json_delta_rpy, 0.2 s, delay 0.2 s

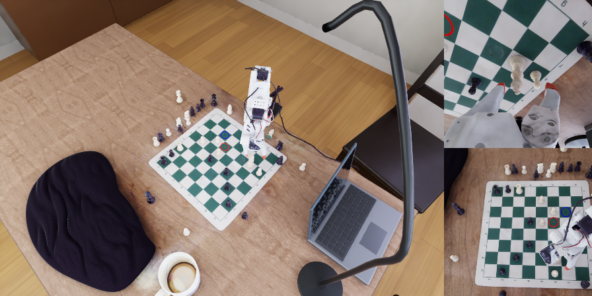R 156 92 70, 26 11 -96, -45 89 -2, 44. Camera 596 295 832, -44 -33 -84, -60 80 0

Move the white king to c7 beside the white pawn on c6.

{"arm": {"position": {"x": 0.4, "y": 0.1, "z": -7.1}, "rotation": {"roll": 0.1, "pitch": -0.2, "yaw": 0.0}, "grip": 0.26}}
